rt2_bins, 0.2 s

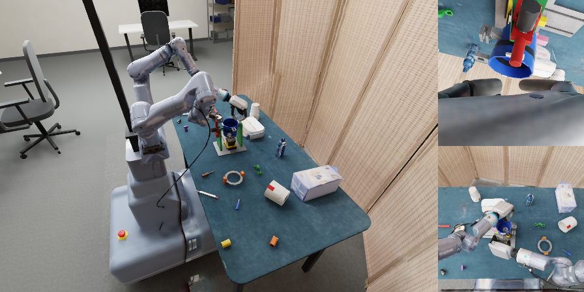R 365 38 240, 69 -7 -72, -12 97 -22, 20, tips -7 110 107, -24 130 133, -28 82 82, -48 88 81, -64 89 70. L 484 0 209, -18 -24 -96, 86 -50 -4, 8, tips -18 110 99, -2 121 132, 8 89 66, 27 85 67, 45 85 61. Camera 66 -923 873, 24 73 -65, 95 -32 -1

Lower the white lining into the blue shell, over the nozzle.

0 128 128 128 128 128 128 189 128 128 128 128 128 128 128 128 128 128 128 128 128 128 128 132 131 128 125 127 134 217 128 128 128 128 128 128 128 128 128 128 128 128 128 128 128
